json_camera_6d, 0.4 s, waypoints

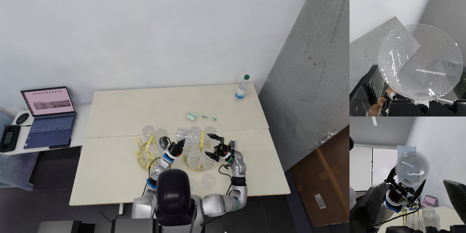R 149 122 890, -83 -42 -37, 17 -82 54, 81. L 46 91 877, 55 -75 -38, -22 30 -93, 76. Camera 1128, -3 -55 -83
{"right": {"position": [0.149, 0.122, 0.890], "rotation": [0.525, -0.385, -0.759, 0.175, -0.824, 0.539], "gripper": 0.081}, "left": {"position": [0.046, 0.091, 0.877], "rotation": [-0.808, -0.589, 0.000, -0.221, 0.304, -0.927], "gripper": 0.076}}

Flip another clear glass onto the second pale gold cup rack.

{"right": {"position": [0.094, 0.093, 0.864], "rotation": [0.523, -0.388, -0.759, 0.179, -0.821, 0.543], "gripper": 0.082}, "left": {"position": [0.047, 0.091, 0.877], "rotation": [-0.809, -0.588, 0.001, -0.222, 0.305, -0.926], "gripper": 0.058}}
